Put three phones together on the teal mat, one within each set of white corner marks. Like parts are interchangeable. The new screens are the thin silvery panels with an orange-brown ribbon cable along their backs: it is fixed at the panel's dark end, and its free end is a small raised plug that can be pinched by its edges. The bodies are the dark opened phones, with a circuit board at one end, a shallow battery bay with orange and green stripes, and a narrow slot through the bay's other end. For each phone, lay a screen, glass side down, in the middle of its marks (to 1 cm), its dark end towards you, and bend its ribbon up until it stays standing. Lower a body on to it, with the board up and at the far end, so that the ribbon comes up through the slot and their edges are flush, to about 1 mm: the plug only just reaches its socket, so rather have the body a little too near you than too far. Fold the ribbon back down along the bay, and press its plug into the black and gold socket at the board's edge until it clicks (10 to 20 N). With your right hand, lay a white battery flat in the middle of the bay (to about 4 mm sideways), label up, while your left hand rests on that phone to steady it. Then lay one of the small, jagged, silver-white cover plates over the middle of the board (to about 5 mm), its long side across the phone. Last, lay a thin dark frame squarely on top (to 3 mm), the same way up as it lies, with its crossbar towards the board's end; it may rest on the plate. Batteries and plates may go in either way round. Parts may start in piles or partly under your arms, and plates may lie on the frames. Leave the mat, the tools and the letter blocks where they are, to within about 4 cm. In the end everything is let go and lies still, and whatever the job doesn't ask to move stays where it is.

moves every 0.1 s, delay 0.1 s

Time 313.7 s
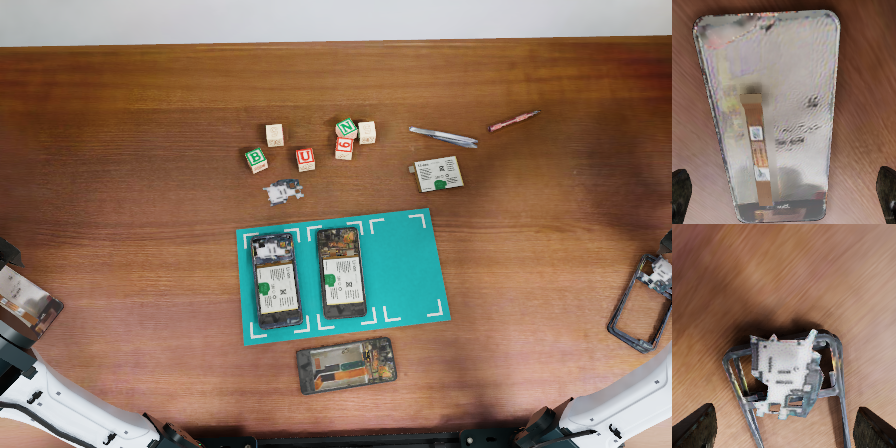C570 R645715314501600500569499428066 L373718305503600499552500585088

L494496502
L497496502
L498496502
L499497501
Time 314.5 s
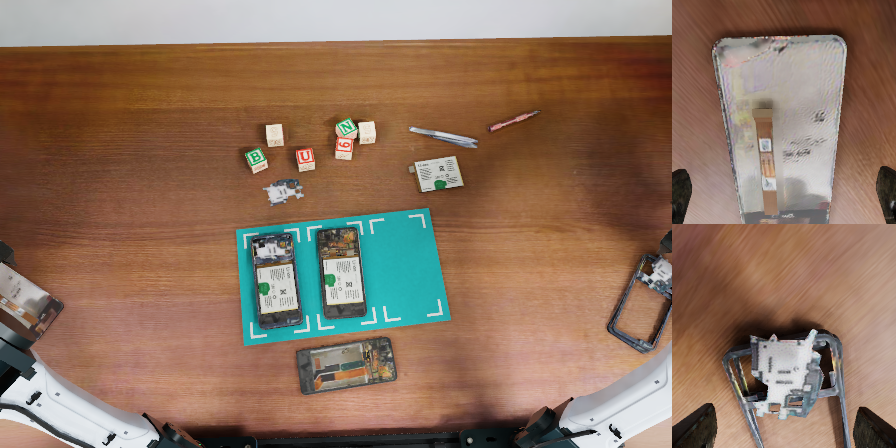C570 R645715314501600500569499428066 L371717305501600500551500586088

L501498500
L501498500
L500498500
L500498500
L501498500
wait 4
L501502499
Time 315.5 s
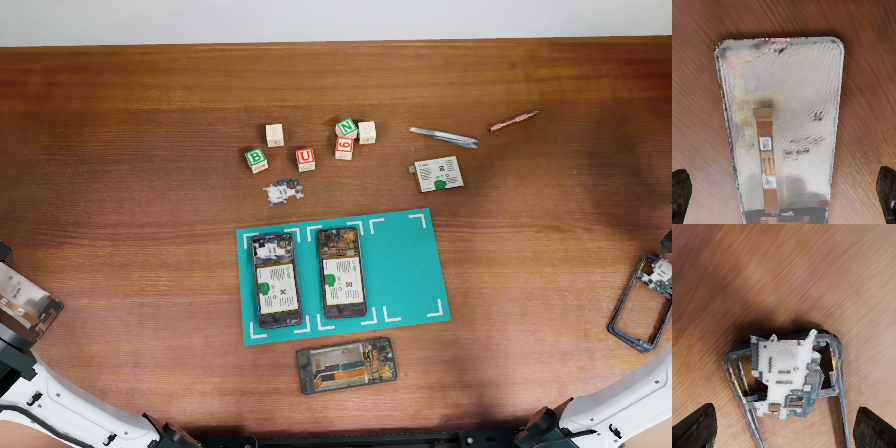C570 R645715314501600500569499428066 L371716305500600500551500586088

R500508500
R500514499
R499518498499501501500
R495519494498501502500
R493520492497501503500
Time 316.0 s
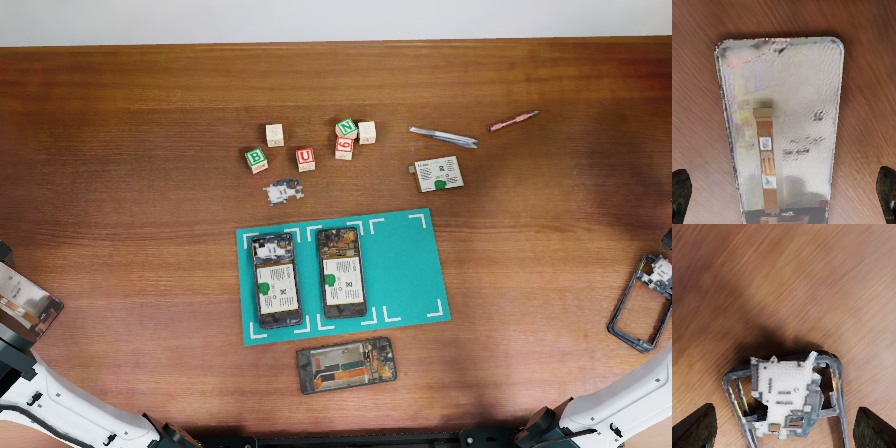C570 R647717316503600502569499428066 L371716305500600500551500586088

R492518491497501503500
R493515492497502502500
R493515492497502502500
R493516492497502502500
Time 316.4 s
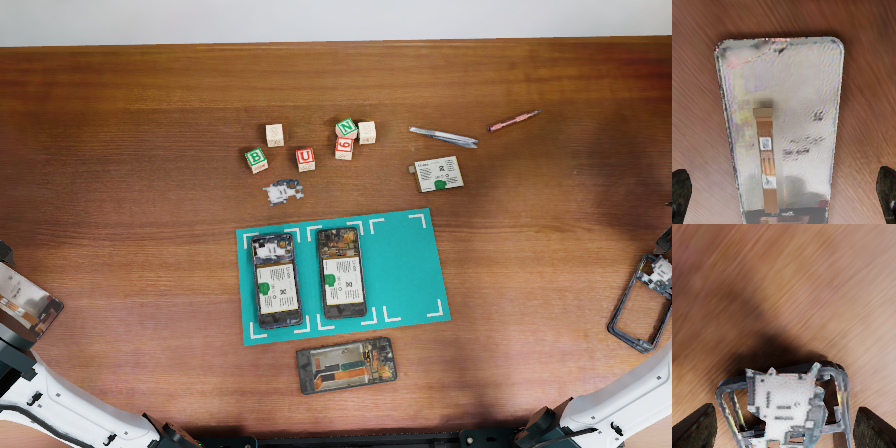C570 R647720316503600502569499428066 L371716305500600500551500586088

R492517492497501503500
R492514491497501503500
R492511492498501502500
R493509492498501502500
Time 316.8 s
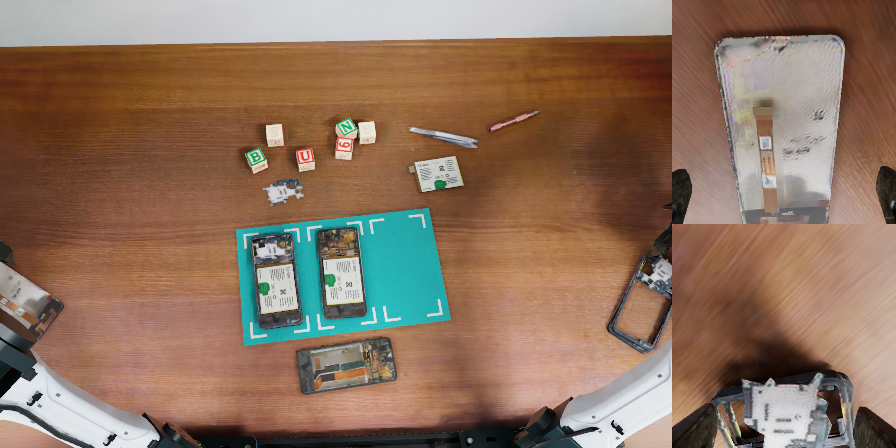C570 R647722316502600502569499427065 L371717305500600500551500586088

R493508492497501502500
R493507492498501502500
R493507492498501502500
R494505494
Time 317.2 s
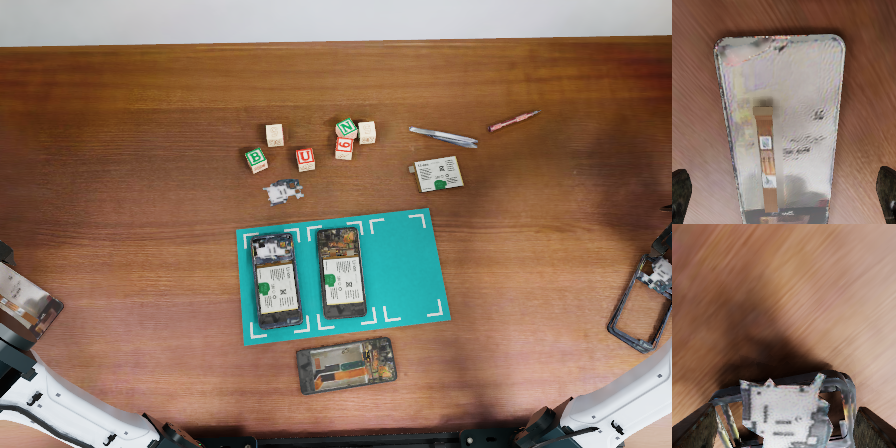C570 R646723315502600501569499427065 L371717305500600500551500586088

R498502497
hold
hold
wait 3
R499500499499500500473
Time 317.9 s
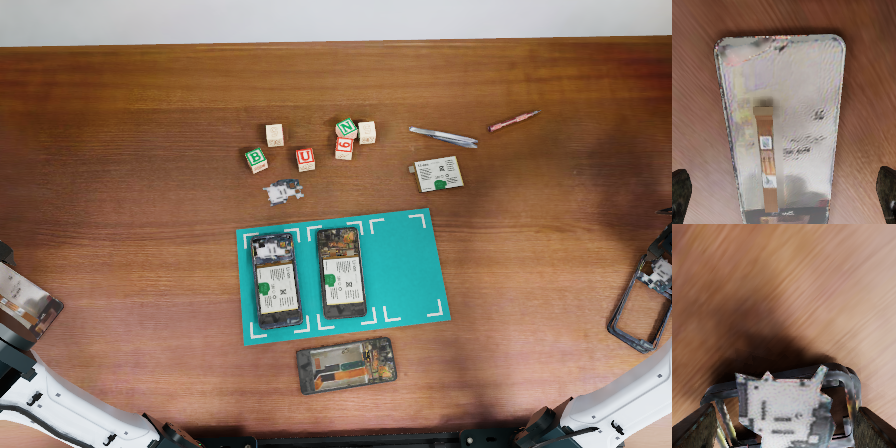C570 R646724315501600500568499427065 L371717305500600500551500586088

R499500499499500500473
R497500501500500501488
R496500502501500501494
R496500502501499501494
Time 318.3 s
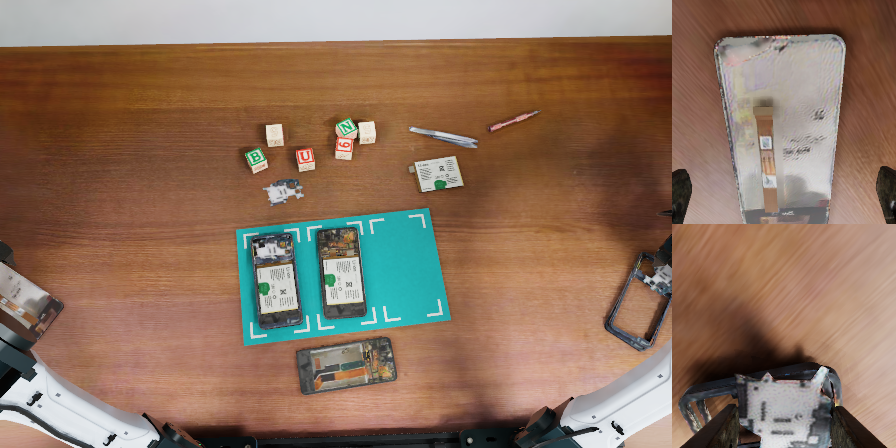C570 R646724314502600499568498426045 L371717305500600500551500586088

R497500502501499501494
R497500502500499501504
R497500502
R497500502
R498499501
R498500501
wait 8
R507480509505500496500
R514461515508500493500
R499461513506495495500
R488463509503490495500
R479470504500488496500
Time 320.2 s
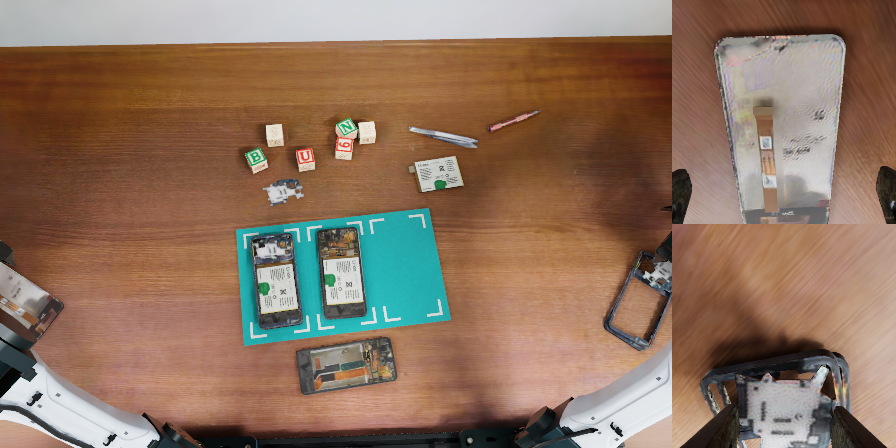C570 R644720315499600502569502428045 L371717305500600500551500586088

R472481502499483497500
R469490500499480496500
R466492501499477496500
R465491502500476495500
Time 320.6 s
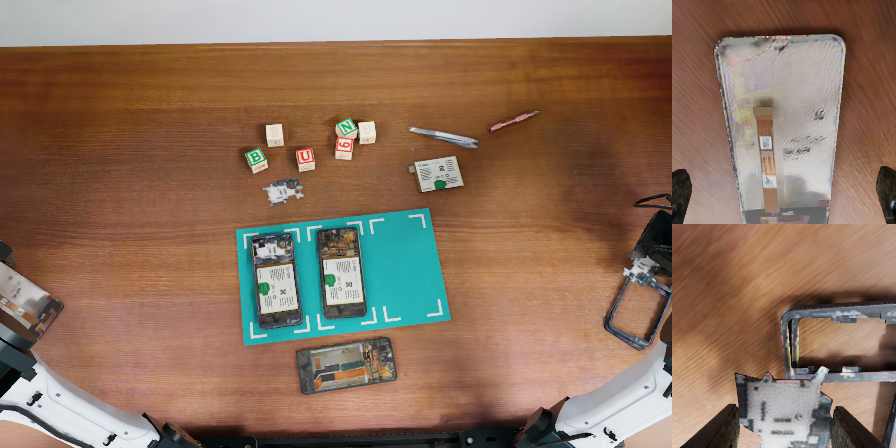C570 R631717316497600499581502441045 L371717305500600500551500586088

R467489505502475494500
R467490505502475494500
R482490504502483494500
R482491505503483494500
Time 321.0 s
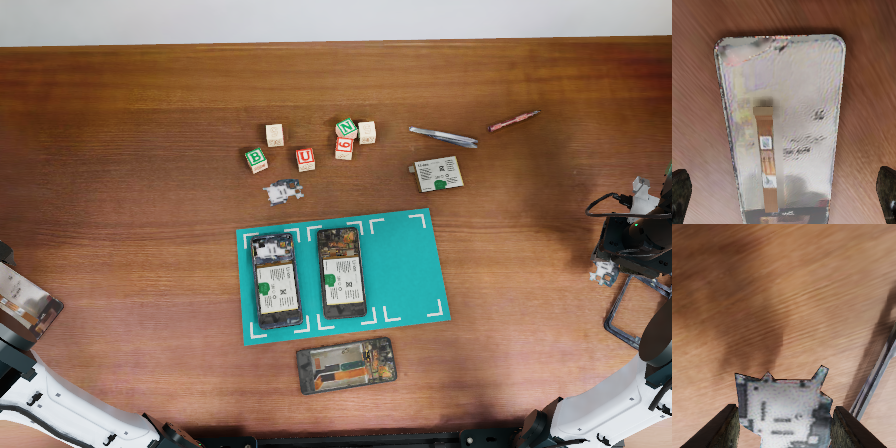C570 R618717316496600498592503461045 L371717305500600500551500586088

R478491506503481494500
R483490505503484494500
R481490506503483494500
R478490506503482494500
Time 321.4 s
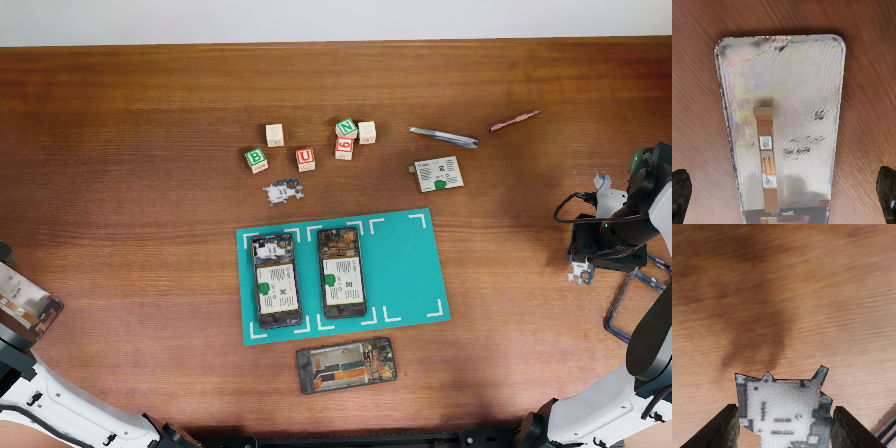C570 R607717317496600498598503480045 L371717305500600500551500586088

R483491505503485494500
R481491507504483494500
R478491507504482495500
R483491506503485495500
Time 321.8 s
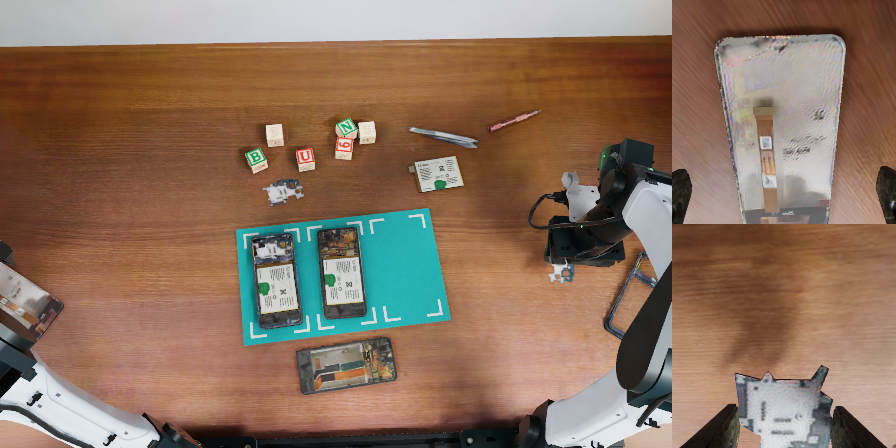C570 R597717318496600498600504498045 L371717305500600500551500586088

R481491507504484495500
R476491507504482495500
R482491506504485495500
R481492510504484495500
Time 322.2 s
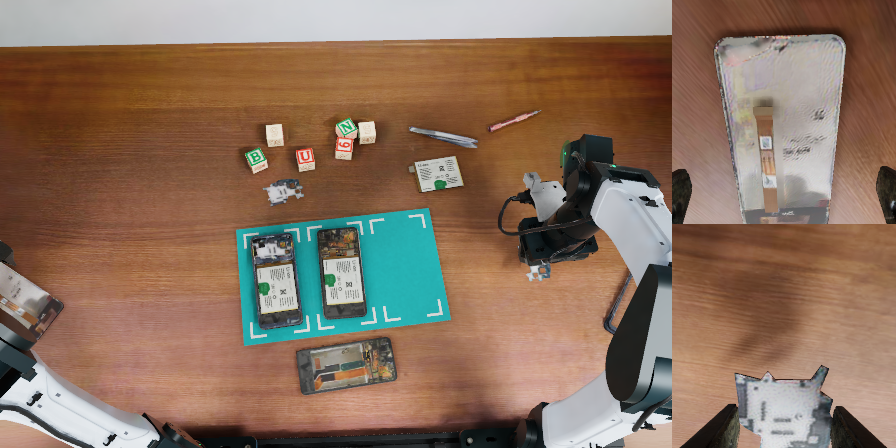C570 R587716319497600497599504517045 L371717305500600500551500586088

R478494514504482495500
R482494514504484495500
R479493513504483495500
R476493513504482495500
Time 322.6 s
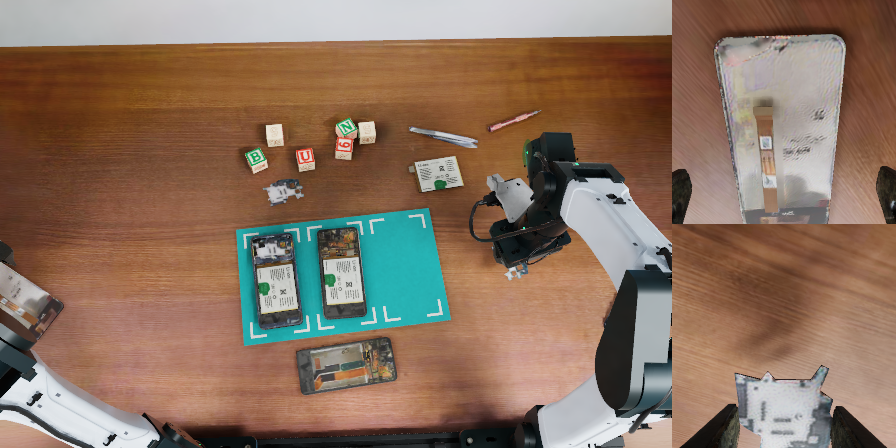C570 R577716319497600497594504534045 L371717305500600500551500586088

R481493513504485495500
R479492515505484495500
R476493515505482496500
R481493514504485496500
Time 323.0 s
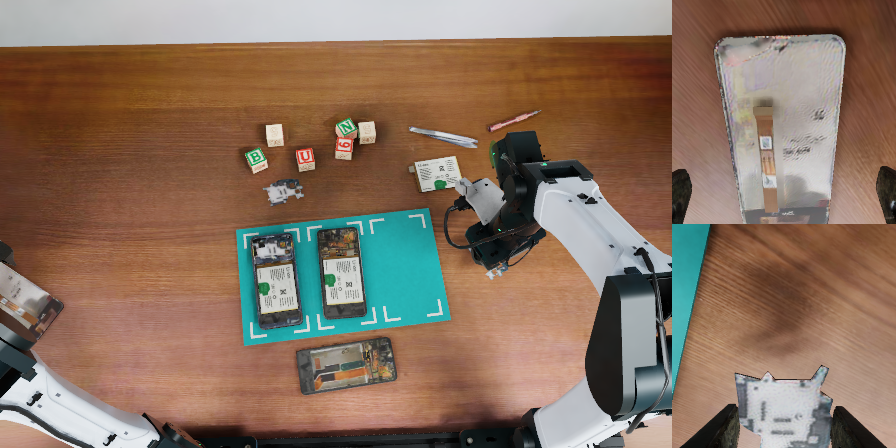C570 R567716320497600498587504550045 L371717305500600500551500586088

R479493515504484496500
R474493516504481496500
R479493515505484496500
R477494514505483496500
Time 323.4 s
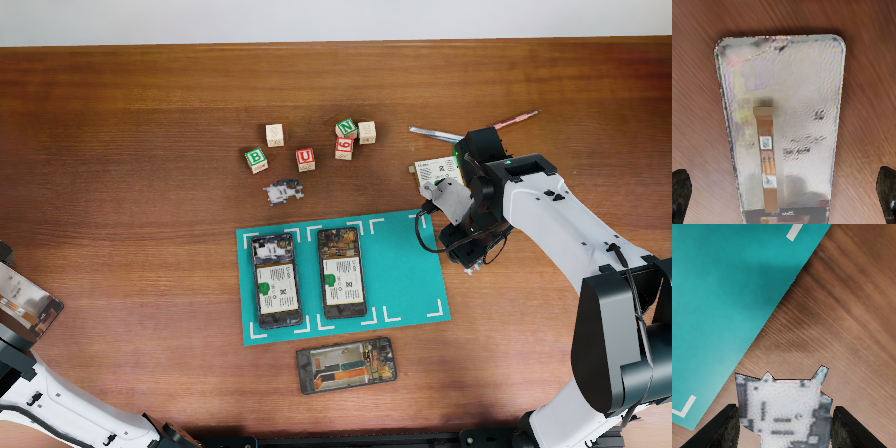C570 R557715321497600498576504565045 L371717305500600500551500586088

R474494516505482496500
R479494516504485496500
R477494515504484496500
R473493516505481496500
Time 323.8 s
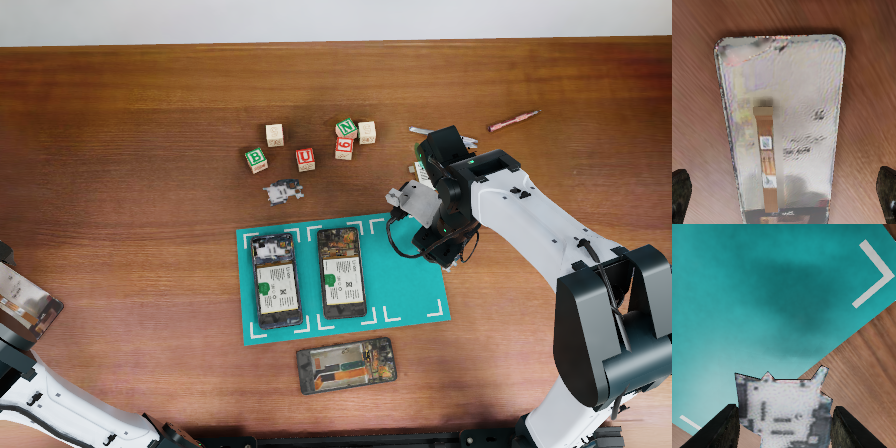C570 R548715321497600498563504577045 L371717305500600500551500586088

R478494516505484496500
R476494516505483497500
R473494517505482497500
R477494516506485497500
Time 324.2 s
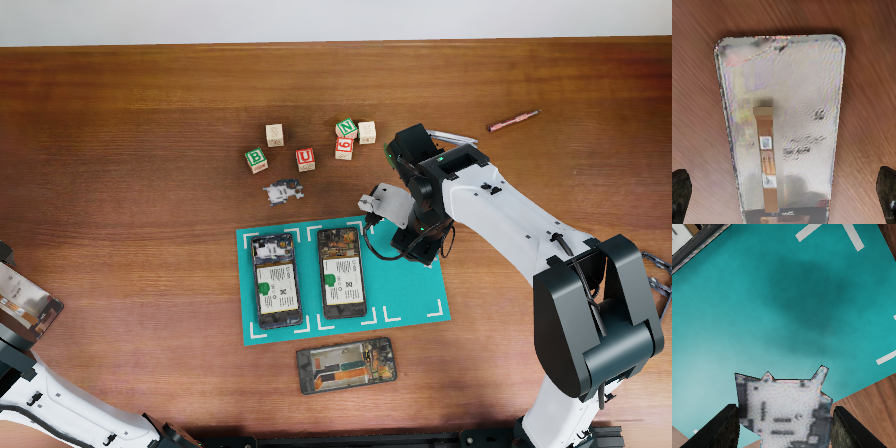C570 R538715323497600497549504587045 L371717305500600500551500586088

R474495515505483497500
R471494516505481497500
R476495517505484497500
R473495516506482497500
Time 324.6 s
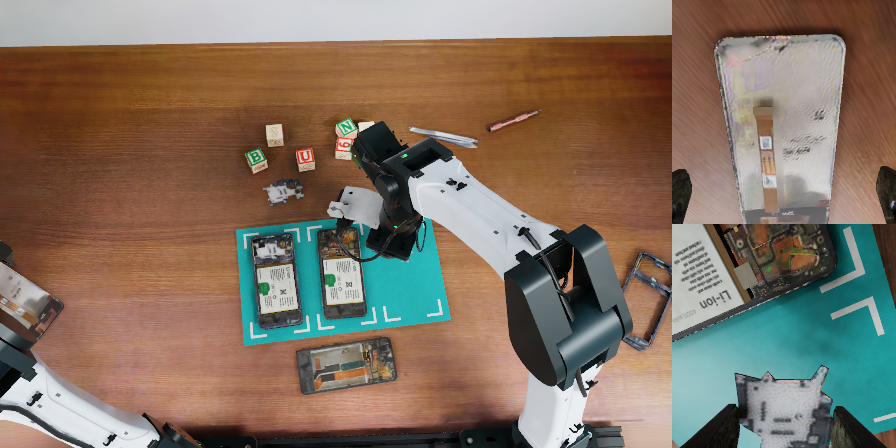C570 R528715324497600497532504595045 L371717305500600500551500586088

R471494517505481497500
R476495517506484497500
R477496516506484498500
R480496515505485498500
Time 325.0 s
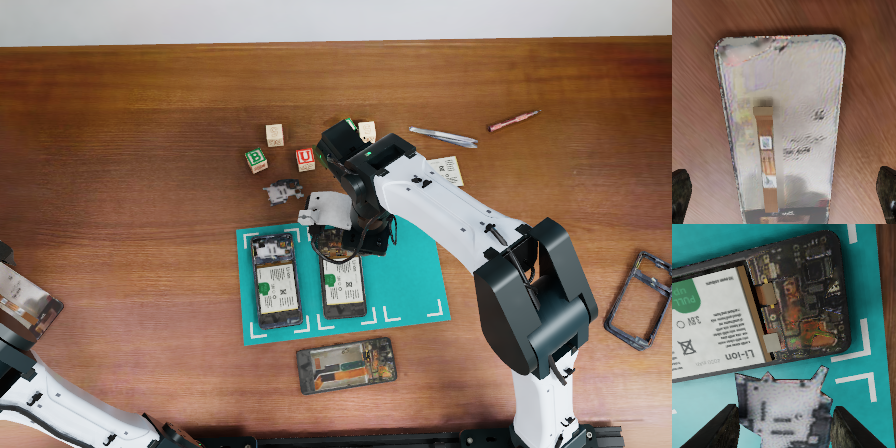C570 R518715325498600497515504599045 L371717305500600500551500586088

R478496516506485498500
R482496514505488498500
R487500513505491497500
R491503514505493498500
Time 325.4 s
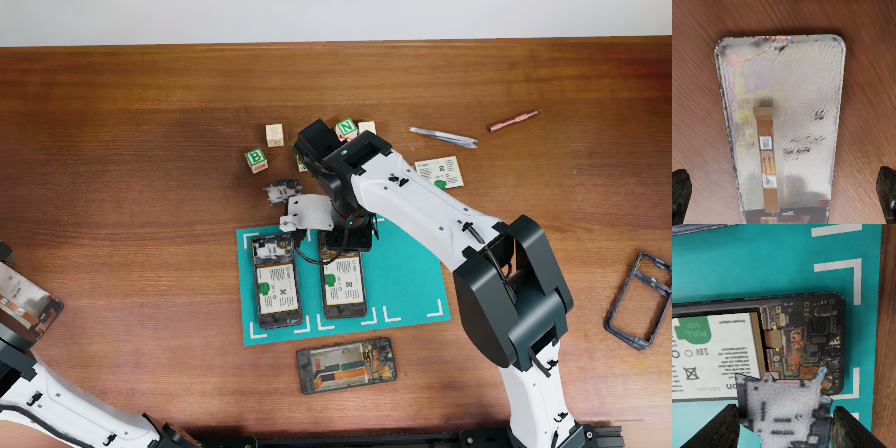C570 R511715325498600497502503600045 L371717305500600500551500586088

R493505513505494498500
R495504513505494498500
R494503513506495498500
R493502514506495498500
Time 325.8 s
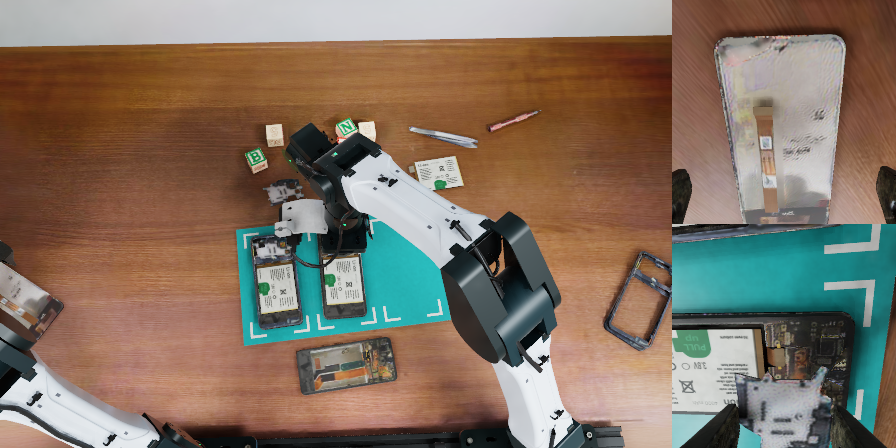C570 R509718325499600495497505600045 L371717305500600500551500586088

R492502515506495499500
R494501515506496499500
R496499515506497499500
R497497514506498499500
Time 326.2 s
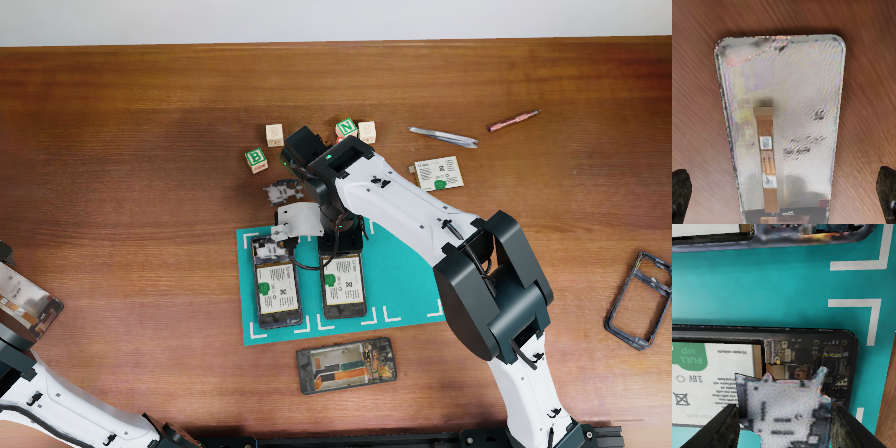C570 R508719325499600495493505600045 L371717305500600500551500586088

R497497514506499499500
R497497514506499499500
R497497514506499499500
R499498511505499498500
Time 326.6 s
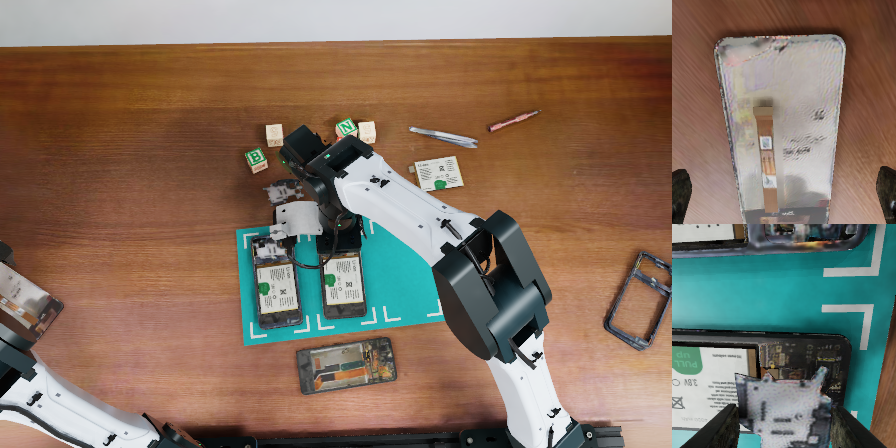C570 R507719326498600496493504600045 L371717305500600500551500586088

R501499508504499498500
R501500505
R501500502
hold
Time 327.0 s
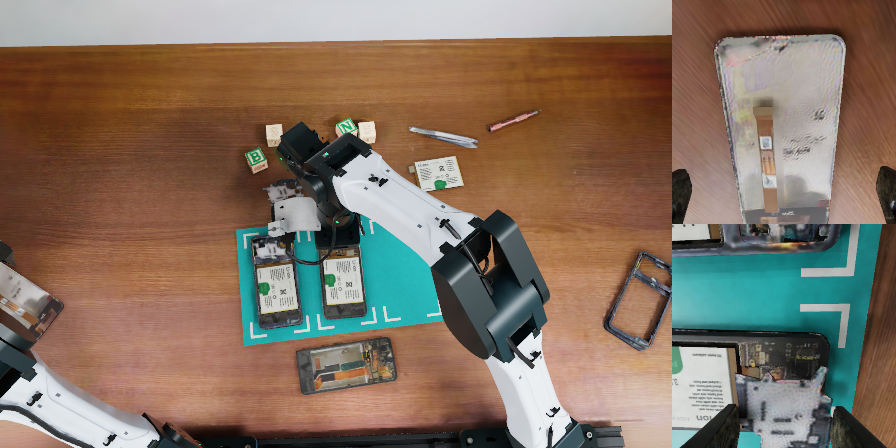C570 R507719328500600500492500600045 L371717305500600500551500586088

hold
hold
hold
R500504500500500502500
R500507500
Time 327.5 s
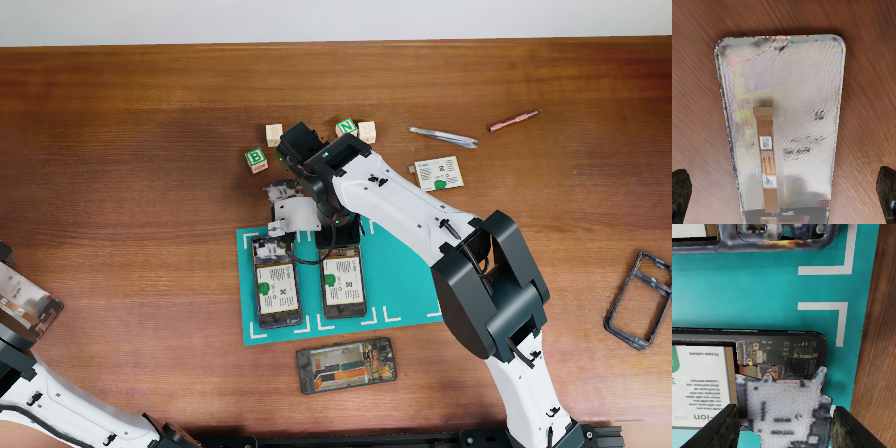C570 R507719329499600501491499600045 L371717305500600500551500586088

R503510497499500503500
R507514493497500502500
R509511491496500501500
R507508492496500501500
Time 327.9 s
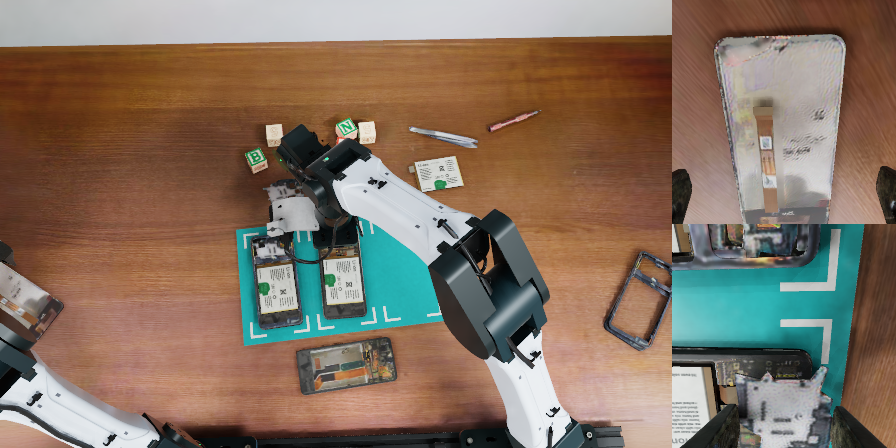C570 R505721330497600504490496599045 L371717305500600500551500586088

R505508493497500502500
R505508493497501502500
R507506492496501501500
R506503492496501501500
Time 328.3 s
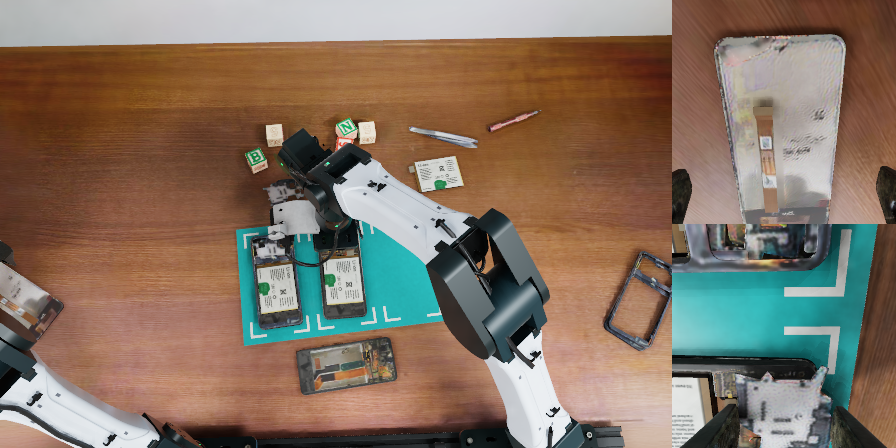C570 R505723330496600504490495599045 L371717305500600500551500586088

R506502493496501501500
R506502493496501501500
R506502493497501501500
R506500495
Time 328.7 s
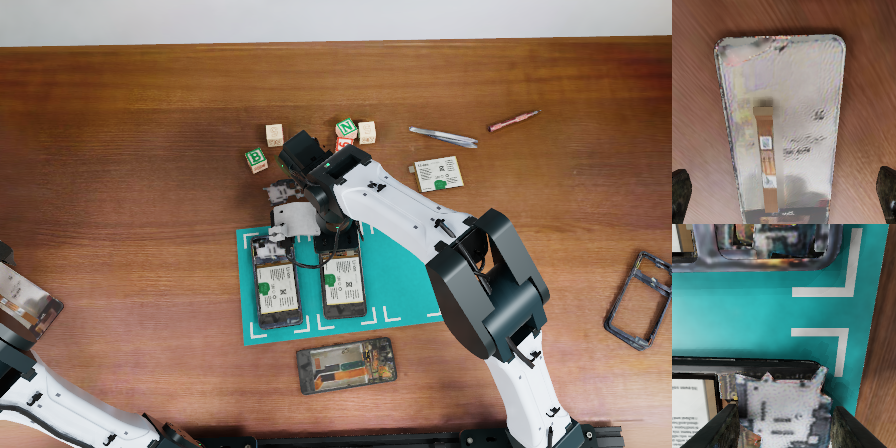C570 R506724329496600503489497599045 L371717305500600500551500586088

R505498498
R504498498
R503498499
R502498500
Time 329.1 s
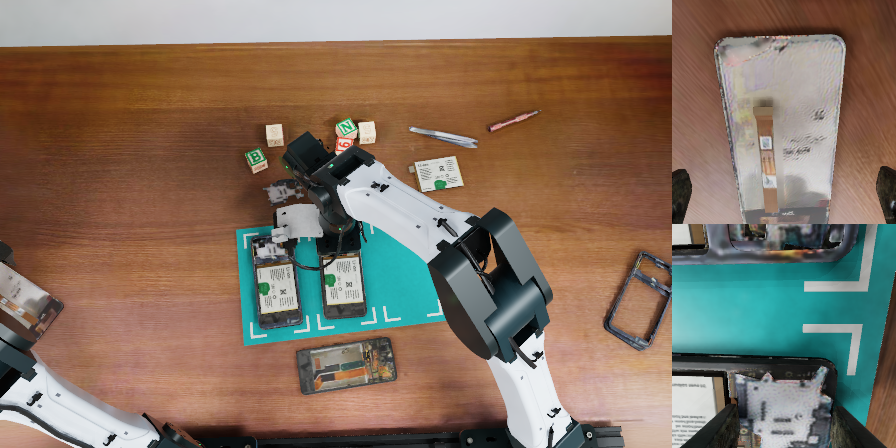C570 R506725328495600501490499600045 L371717305500600500551500586088

R501497501
R500497501
R500497501
R500497502
R500498502
R500498502
R500498502
R500498501
R500498501
R500498501
R500498501
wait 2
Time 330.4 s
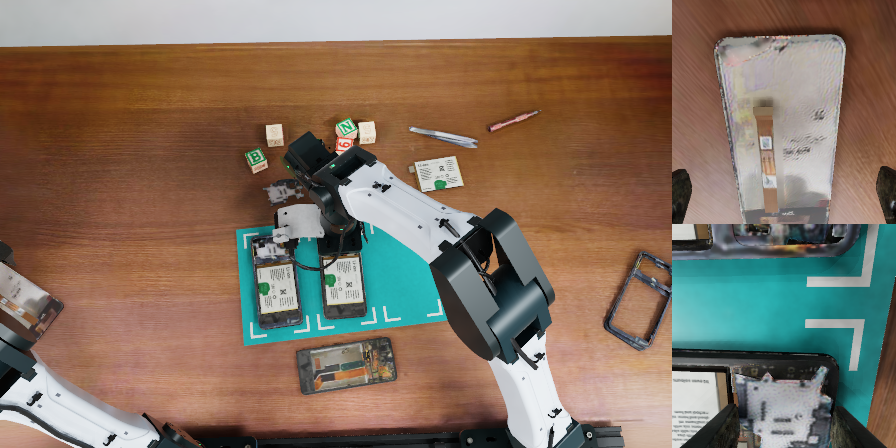C570 R507724328495600501490499600045 L371717305500600500551500586088

hold
hold
R500500500500500500515
R500500500500500500515
R500500500500500500510
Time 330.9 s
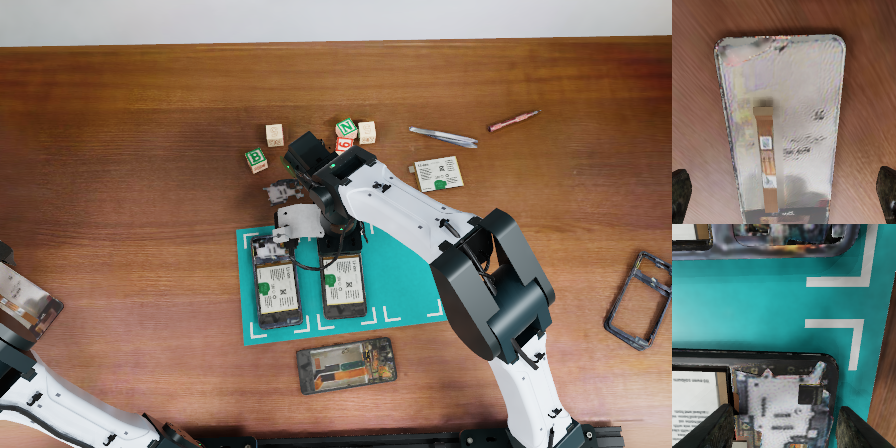C570 R507724328495600501490498600054 L371717305500600500551500586088

hold
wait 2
R494482506503500502500
R488464511506500505500
R500465507505504504500
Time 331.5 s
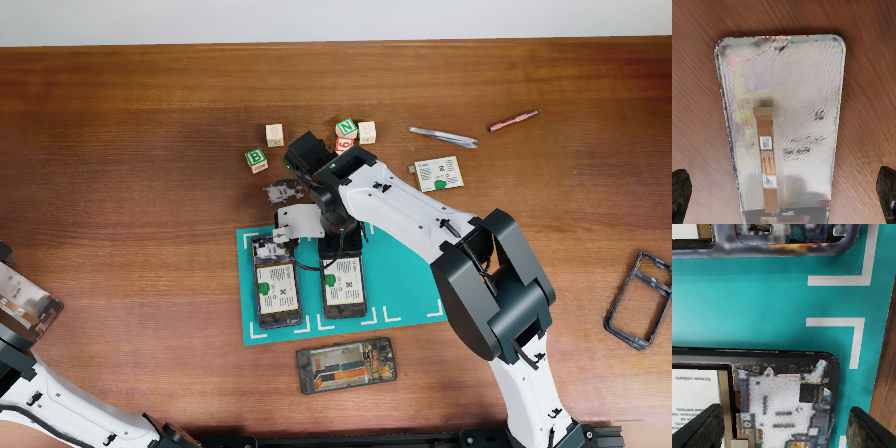C570 R507723328495600501490499600059 L371717305500600500551500586088

R514473501502509502500
R527486493498512499500
R538500488495518497500
R541505489496521498500
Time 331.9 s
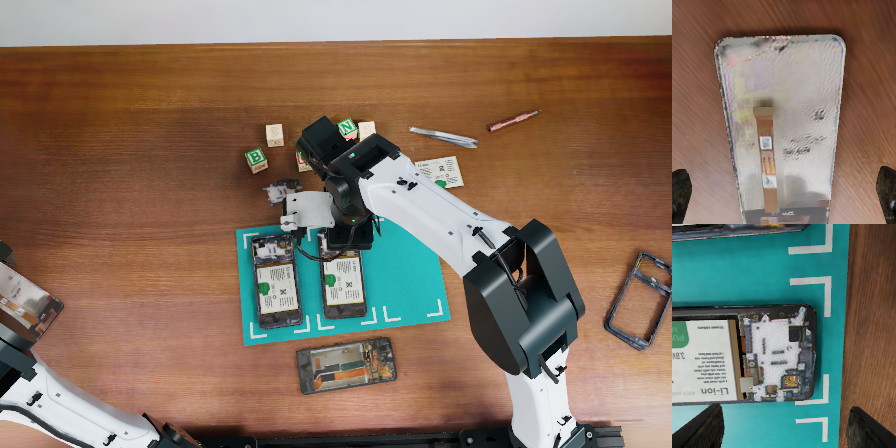C570 R512714328493600504498496600059 L371717305500600500551500586088

R530504493498518499500
R529501496500519500506
R531500496500520500506
R527501495499517500500
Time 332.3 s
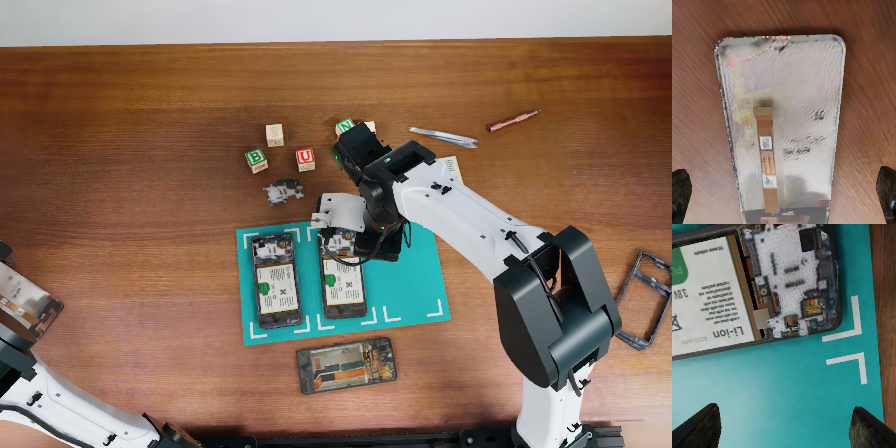C570 R524714325495600502516499599063 L371717305500600500551500586088

R529500497500519500500
R531501496500521500500
R527501496499518500500
R529500497500519500500
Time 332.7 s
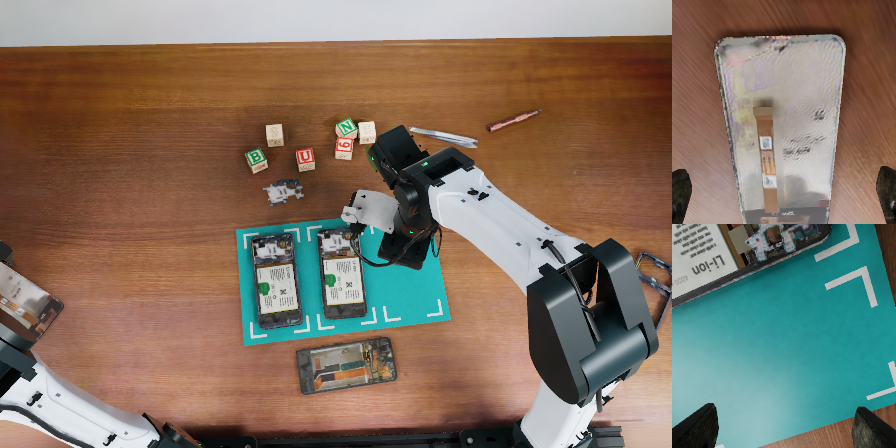C570 R535713323496600502535500594064 L371717305500600500551500586088

R532501495500520500500
R527502495500517500500
R529501497500518500506
R532501496500520500506
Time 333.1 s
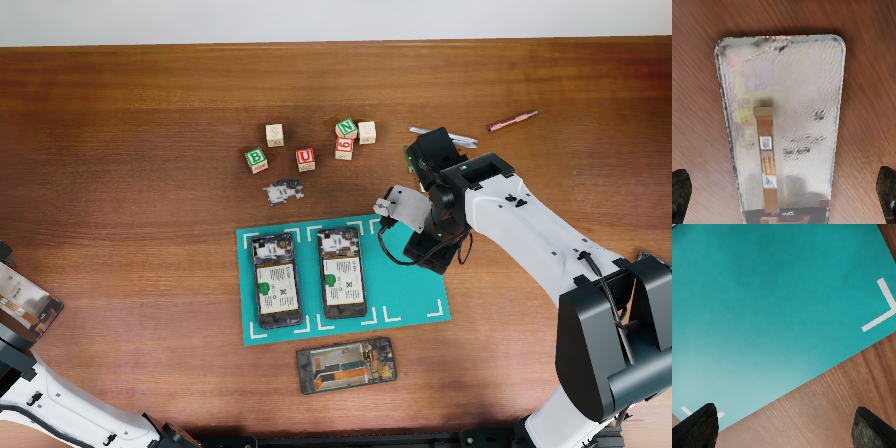C570 R546712321497600502551500586066 L371717305500600500551500586088

R528502496499517500500
R529501496500518500500
R532501495500519500500
R527502496499517500500
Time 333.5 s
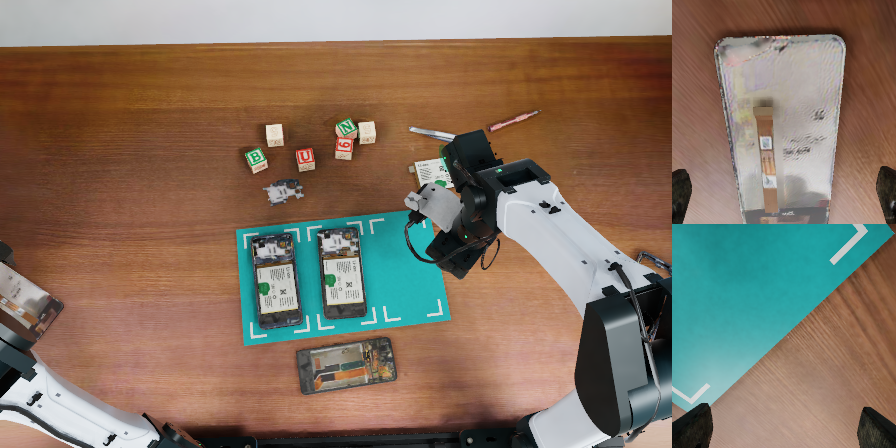C570 R554712320497600503564500577070 L371717305500600500551500586088

R529501496500518500500
R532502494499519500500
R528502495499517500500
R529501496499517500506
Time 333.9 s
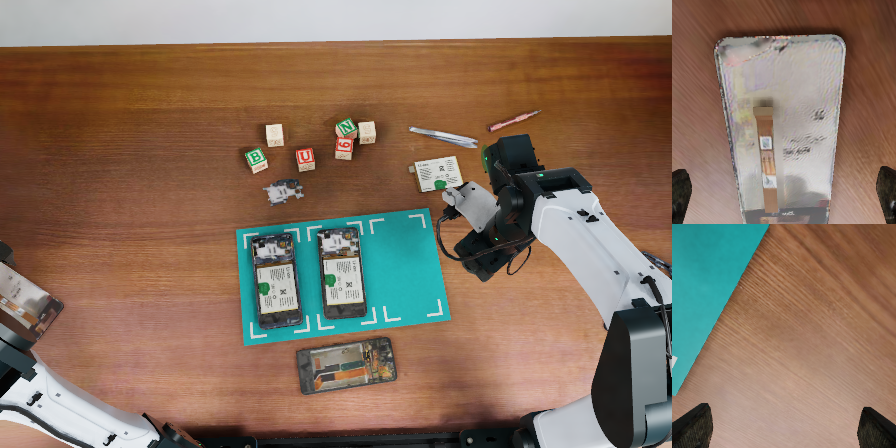C570 R567711318498600503580500561070 L371717305500600500551500586088

R532501493498519500506
R528502493498516500500
R529501493499517500500
R532502491498519500500
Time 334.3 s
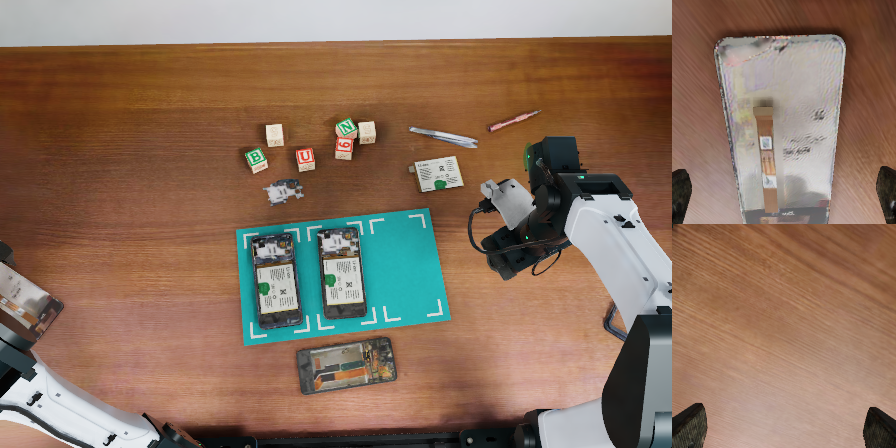C570 R578710317499600505589499545075 L371717305500600500551500586088

R528502492498516500500
R529500497499516500505
R532497500501517500505
R530496502501516500500
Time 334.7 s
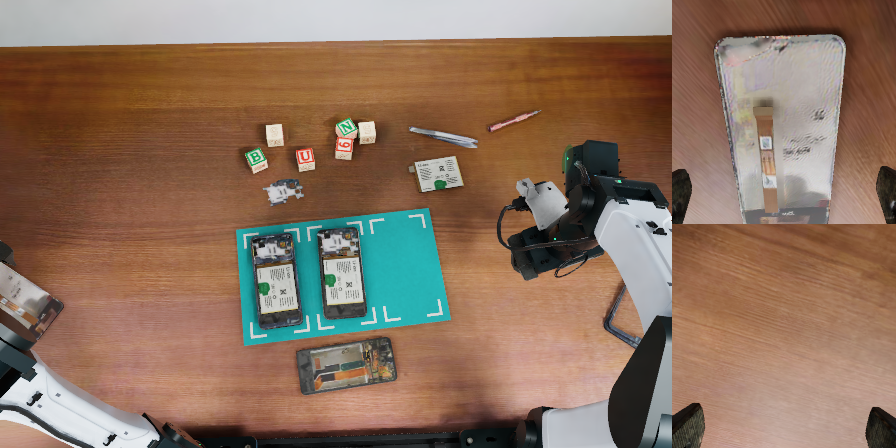C570 R588709315500600505596499528078 L371717305500600500551500586088

R531500499499517501500
R533504496497519501500
R529505498497516501500
R530503499498517501500
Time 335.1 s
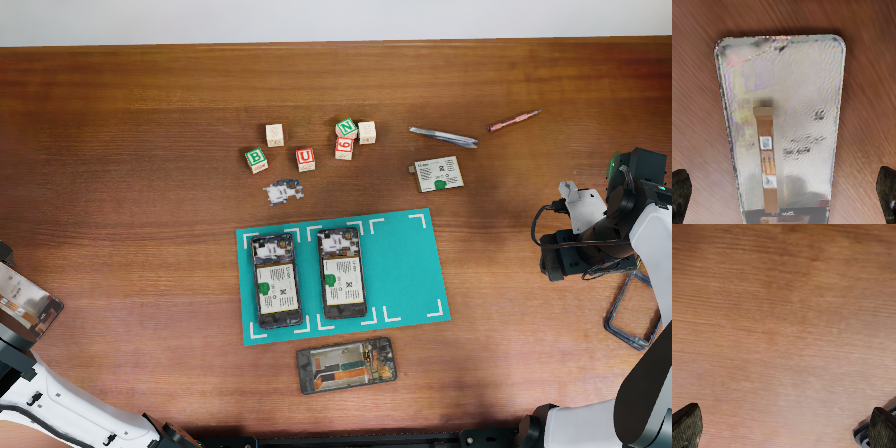C570 R598709313500600504599499512079 L371717305500600500551500586088

R535501499498519501500
R530500501499516501500
R532501501499517501506
R535501499499519501506
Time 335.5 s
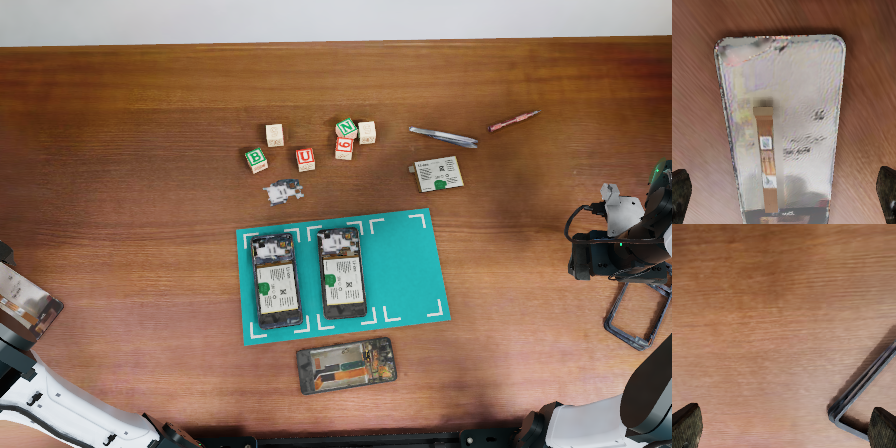C570 R609709310501600503600500492081 L371717305500600500551500586088

R531502501499516501500
R532501501499517501500
R535501500498519501500
R531502501499517501500
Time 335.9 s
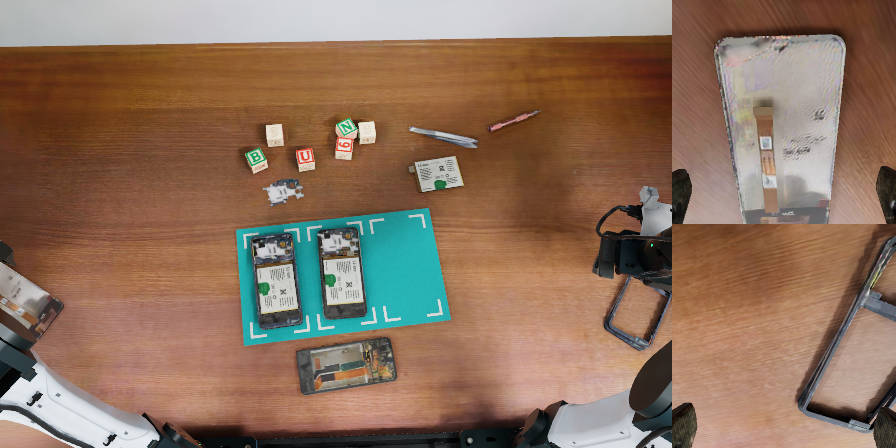C570 R620707308501600503597500474084 L371717305500600500551500586088

R530503501499516500500
R528504501499515501500
R529504501498515501500
R524505501498512501500
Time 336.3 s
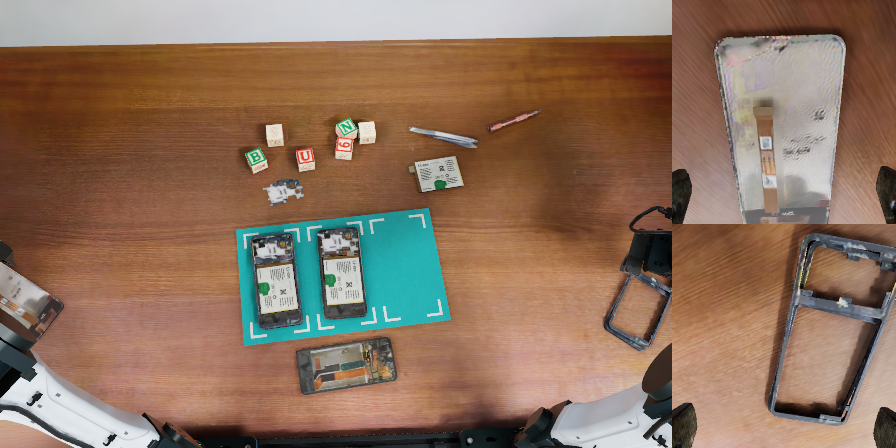C570 R629707307501600503591500458084 L371717305500600500551500586088

R518509503498509501505
R515513503499508500505
R512515503498507501500
R511514503498506501500
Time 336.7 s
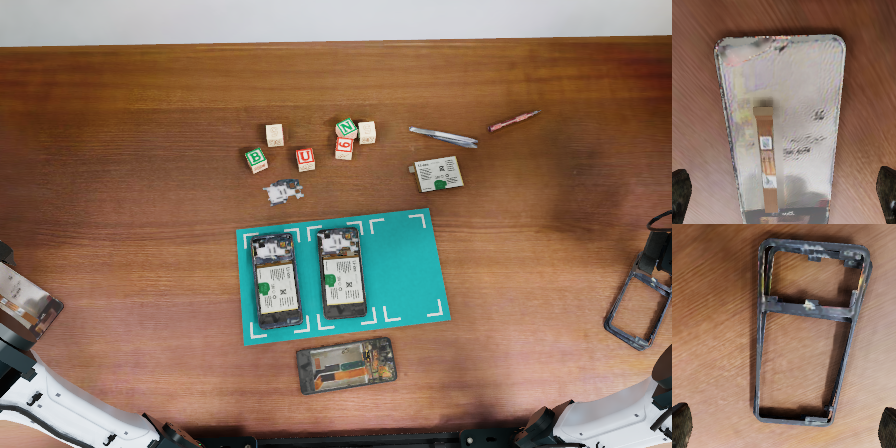C570 R634708306501600502587500450089 L371717305500600500551500586088

R511515503498505501500
R512514504499505500500
R512514504499505500500
R510513504499504500500
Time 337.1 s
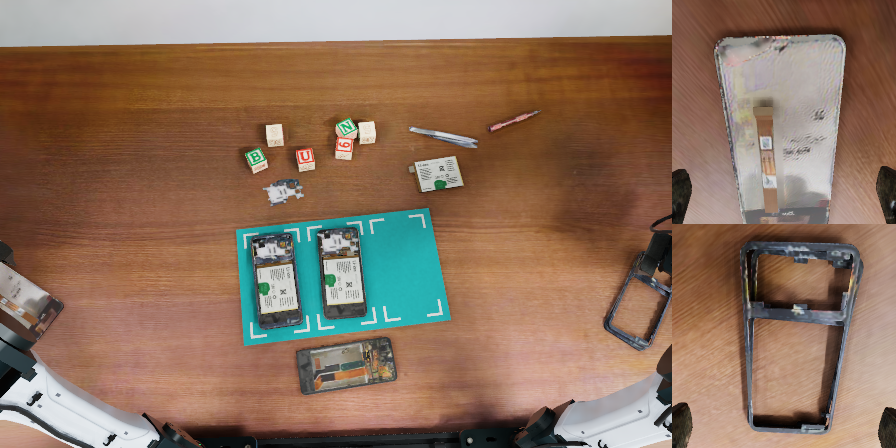C570 R635710305500600501585500447089 L371717305500600500551500586088

R508511503499503500500
R507510503
R505509503
R504509503
